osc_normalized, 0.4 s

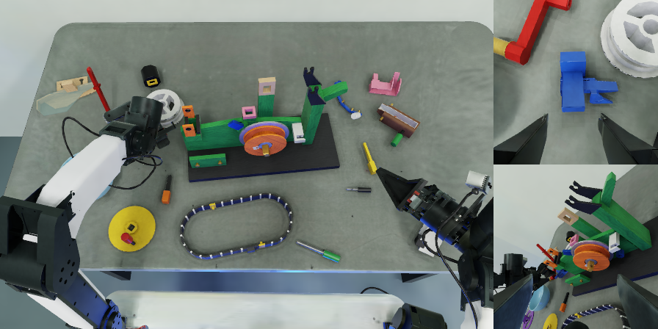R 253 -230 266, 75 62 -23, 22 -56 -80, 69. L 413 278 74, 43 26 -86, 53 -85 1, 44. Camera -2 7 851, 43 2 -90, 2 -100 -1

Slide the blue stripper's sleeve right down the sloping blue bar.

[0.000, 0.000, 0.000, 0.000, 0.000, 0.000, -0.58, 0.044, 0.035, -0.097, -0.003, -0.004, 0.003, -0.01]
